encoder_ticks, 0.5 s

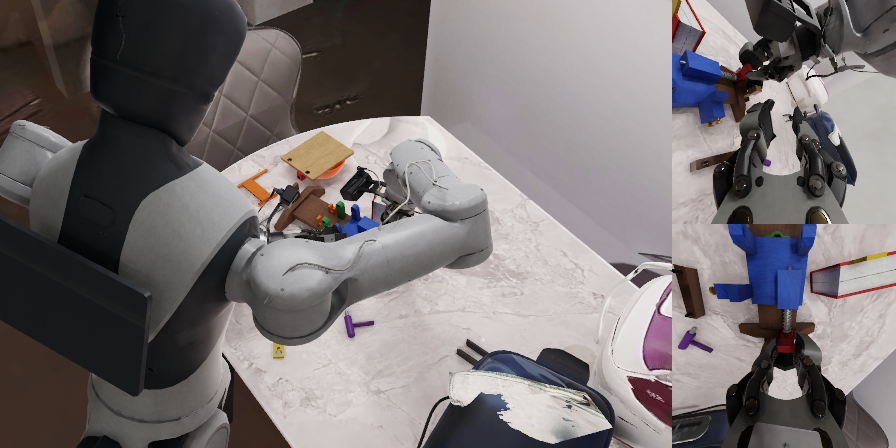R joints 9 -57 -28 -76 -23 -32 40, 511 -159 100, 16 22 -96, 98 -11 14, 23. L joints 48 -63 -2 -94 -4 -1 30, 386 -100 158, 64 -77 -3, -43 -39 81, 22. Camera -613 -669 1398, 60 35 -72, 50 -87 0
2154,1401,1732,1184,1790,1690,2502,23,2592,1336,2024,979,2004,2032,2391,22

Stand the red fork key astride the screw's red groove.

2143,1393,1729,1201,1787,1685,2496,0,2592,1336,2024,979,2004,2032,2391,22
